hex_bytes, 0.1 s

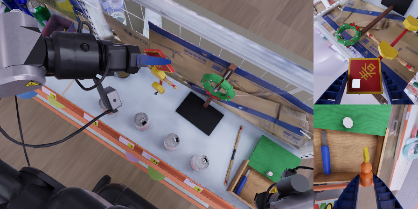R 352 776 -104, 18 98 -9, 87 -21 -45, 27. L 2 479 257, 84 49 22, -54 71 45, 65. Camera 843, 0 96 29, 100 0 0

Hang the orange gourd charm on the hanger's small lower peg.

8208187E981C830806D7C800800800800800800C39
